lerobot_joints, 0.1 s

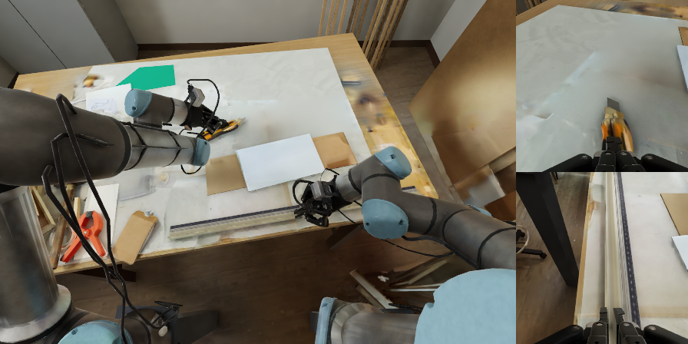R joints 75 -89 143 -128 -59 61, 326 -108 30, -11 56 -82, 98 18 -1, 9. L joints 77 -51 110 -181 -122 -140, 660 145 36, 33 -62 -71, -88 -47 0, 0. Camera 95 -1 755, 46 2 -89, 1 -100 -2
{"right_j1.pos": 75.4, "right_j2.pos": -88.7, "right_j3.pos": 143.1, "right_j4.pos": -127.6, "right_j5.pos": -58.8, "right_j6.pos": 60.8, "right_grip.pos": 11, "left_j1.pos": 77.2, "left_j2.pos": -51.5, "left_j3.pos": 109.7, "left_j4.pos": -181.5, "left_j5.pos": -122.3, "left_j6.pos": -140.4, "left_grip.pos": 0}

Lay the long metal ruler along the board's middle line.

{"right_j1.pos": 75.3, "right_j2.pos": -90.8, "right_j3.pos": 140.7, "right_j4.pos": -123.4, "right_j5.pos": -58.8, "right_j6.pos": 60.8, "right_grip.pos": 0, "left_j1.pos": 77.0, "left_j2.pos": -51.4, "left_j3.pos": 109.5, "left_j4.pos": -181.1, "left_j5.pos": -122.1, "left_j6.pos": -140.6, "left_grip.pos": 1}
